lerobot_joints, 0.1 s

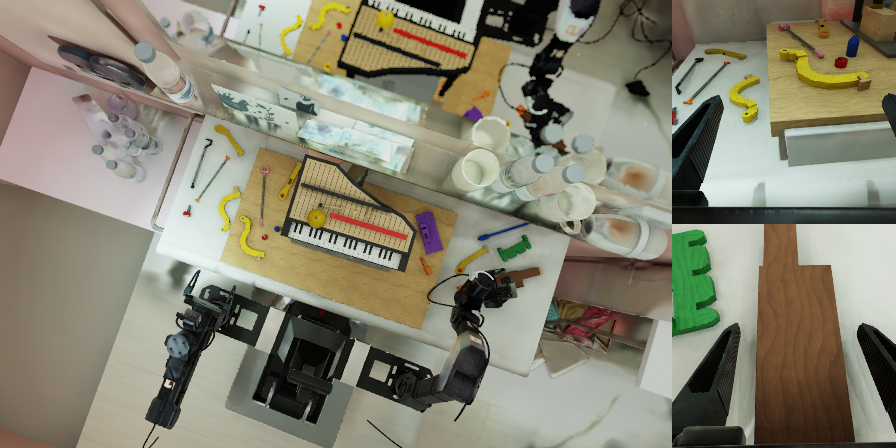R joints -5 114 -49 -23 -41 34, 413 -469 29, 50 -71 -50, -82 -57 -1, 73. L joints 1 1 -1 -3 -3 2, 122 325 125, 100 -5 2, -5 -100 -1, 101. Camera 329 46 1296, 6 2 -100, 36 -93 0
{"right_j1.pos": -5.1, "right_j2.pos": 113.7, "right_j3.pos": -48.5, "right_j4.pos": -22.8, "right_j5.pos": -41.4, "right_j6.pos": 34.0, "right_grip.pos": 73, "left_j1.pos": 0.9, "left_j2.pos": 0.5, "left_j3.pos": -1.4, "left_j4.pos": -2.6, "left_j5.pos": -2.7, "left_j6.pos": 1.9, "left_grip.pos": 100}

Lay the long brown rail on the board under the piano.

{"right_j1.pos": -6.1, "right_j2.pos": 114.8, "right_j3.pos": -49.0, "right_j4.pos": -23.9, "right_j5.pos": -40.2, "right_j6.pos": 32.9, "right_grip.pos": 73, "left_j1.pos": 0.9, "left_j2.pos": 0.5, "left_j3.pos": -1.4, "left_j4.pos": -2.6, "left_j5.pos": -2.7, "left_j6.pos": 1.9, "left_grip.pos": 100}
